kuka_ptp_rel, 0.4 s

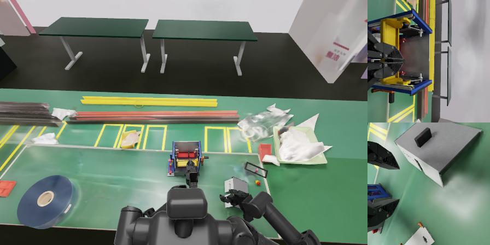R joints 50 -62 -39 -149 96 -62 20, 276 -267 138, 45 24 -86, -48 87 -1, 66. L joints -9 7 -54 -127 27 40 75, 439 -29 254, 96 9 -26, 9 -100 -1, 8. Camera -105 0 1324, 64 2 -77, 4 -100 1

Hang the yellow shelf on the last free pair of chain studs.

R: GRIP(66.3)
L: PTP_REL {A1 -2.66, A2 -1.01, A3 2.74, A4 3.15, A5 1.27, A6 0.15, A7 -2.34}
L: GRIP(0.0)
